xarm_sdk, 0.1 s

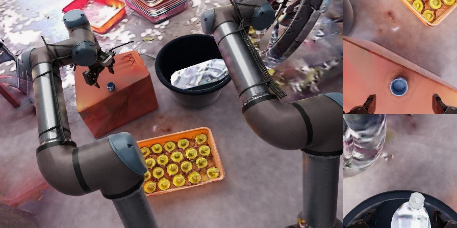R 735 -357 298, 1 1 -100, -87 50 0, 88. L 750 215 286, 1 0 -100, -70 71 0, 87. Camera -6 0 1062, 55 -3 -84, -20 -98 -9
right.set_servo_cartesian([734.9, -357.4, 298.0, 179.9, 0.7, -119.9])
right.set_gripper_position(850)
left.set_servo_cartesian([749.9, 215.2, 285.6, -179.8, 0.4, -135.3])
left.set_gripper_position(845)

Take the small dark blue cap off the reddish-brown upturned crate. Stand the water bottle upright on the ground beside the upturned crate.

right.set_servo_cartesian([735.0, -357.4, 297.7, 179.9, 0.7, -119.9])
left.set_servo_cartesian([751.5, 212.7, 282.7, -179.9, 0.4, -135.3])
